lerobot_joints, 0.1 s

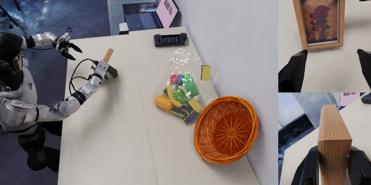R joints -70 8 38 50 57 11 18, 366 199 149, 40 91 -8, 80 -39 -45, 28. L joints 37 73 35 6 -64 2 -56, 238 318 144, 76 -53 -38, -57 -82 1, 63. Camera 328 -782 979, 15 66 -73, 97 -23 -1
{"right_j1.pos": -70.5, "right_j2.pos": 7.9, "right_j3.pos": 38.0, "right_j4.pos": 50.3, "right_j5.pos": 57.5, "right_j6.pos": 10.7, "right_j7.pos": 18.1, "right_grip.pos": 34, "left_j1.pos": 37.2, "left_j2.pos": 73.3, "left_j3.pos": 35.0, "left_j4.pos": 5.6, "left_j5.pos": -63.6, "left_j6.pos": 1.6, "left_j7.pos": -56.2, "left_grip.pos": 76}

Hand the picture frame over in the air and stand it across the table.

{"right_j1.pos": -70.5, "right_j2.pos": 8.2, "right_j3.pos": 38.1, "right_j4.pos": 51.3, "right_j5.pos": 57.2, "right_j6.pos": 10.1, "right_j7.pos": 18.8, "right_grip.pos": 0, "left_j1.pos": 37.2, "left_j2.pos": 73.3, "left_j3.pos": 35.0, "left_j4.pos": 5.6, "left_j5.pos": -63.6, "left_j6.pos": 1.6, "left_j7.pos": -56.2, "left_grip.pos": 77}
